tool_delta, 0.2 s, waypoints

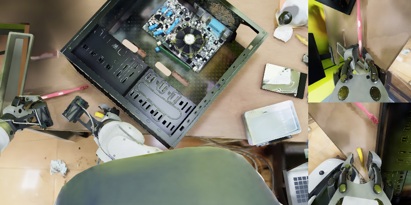R -159 1069 155, -34 84 42, 62 -13 77, 39. L -355 1067 202, 34 67 66, 17 64 -75, 9. Camera 1103, 0 98 18, 100 0 0

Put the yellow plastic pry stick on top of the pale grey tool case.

R497500507500500500498 L500500500500500500491
